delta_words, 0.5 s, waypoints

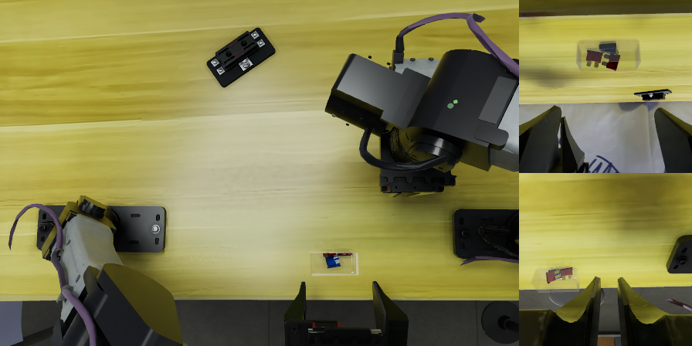R 121 606 59, 1 100 -1, 100 -1 -2, 15. L 43 613 -79, -3 89 46, -100 -3 0, 86. Camera 697, -10 99 13, 100 10 0

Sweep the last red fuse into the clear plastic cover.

R open 1 L left 2 up 18 away 1 ccw 1 tipright 1 open 1
